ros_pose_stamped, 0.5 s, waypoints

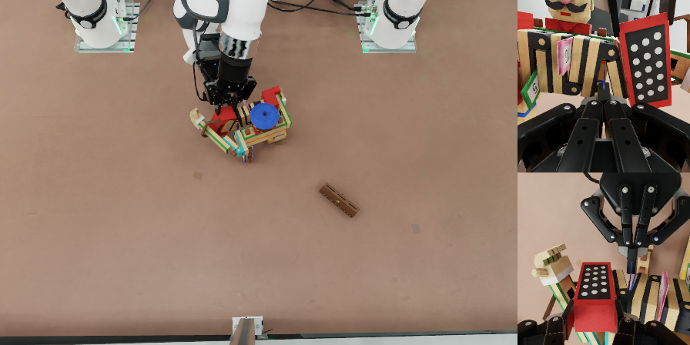R 426 -54 221, 36 -22 -91, -33 88 -34, 45. L 392 -42 147, 93 37 0, 37 -92 15, 1. Camera 885 16 1050, -32 2 -95, 1 100 2
right_pose: {position: {x: 0.4265, y: -0.0536, z: 0.2207}, orientation: {x: -0.196, y: 0.957, z: -0.146, w: 0.158}}
right_gripper: {position: 0.0448}
left_pose: {position: {x: 0.3917, y: -0.0419, z: 0.1467}, orientation: {x: -0.683, y: -0.185, z: -0.702, w: 0.082}}
left_gripper: {position: 0.0013}

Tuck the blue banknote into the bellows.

right_pose: {position: {x: 0.4266, y: -0.0535, z: 0.2207}, orientation: {x: -0.195, y: 0.957, z: -0.144, w: 0.159}}
right_gripper: {position: 0.0038}
left_pose: {position: {x: 0.3895, y: -0.0410, z: 0.1486}, orientation: {x: -0.689, y: -0.185, z: -0.697, w: 0.075}}
left_gripper: {position: 0.0000}
